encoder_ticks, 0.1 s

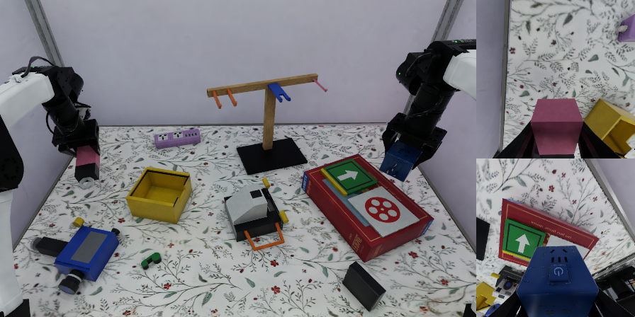R joints 5 111 112 -89 -1 47, 367 -362 188, 4 2 -100, -67 -74 -4, 59. L joints 4 126 119 -72 1 -11, 471 427 121, 18 0 -98, 25 -97 4, 50. Camera -166 0 647, 76 2 -65, 1 -100 -1
2107,3316,3325,1040,2032,2583,59,2091,3487,3402,1228,2057,1923,50

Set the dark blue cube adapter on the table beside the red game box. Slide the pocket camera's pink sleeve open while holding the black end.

2066,3384,3408,1026,2040,2360,44,2040,3430,3331,1347,2065,1921,35
